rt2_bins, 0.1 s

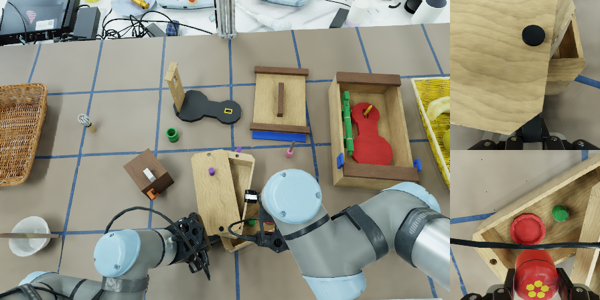R 351 -93 120, 22 -3 -97, 14 99 0, 45. L 271 79 21, 15 -43 -89, -95 -33 0, 18. Camera 174 -3 817, 41 3 -91, -3 -100 -4

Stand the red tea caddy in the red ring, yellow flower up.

0 128 128 128 128 128 128 241 128 128 128 128 128 128 255
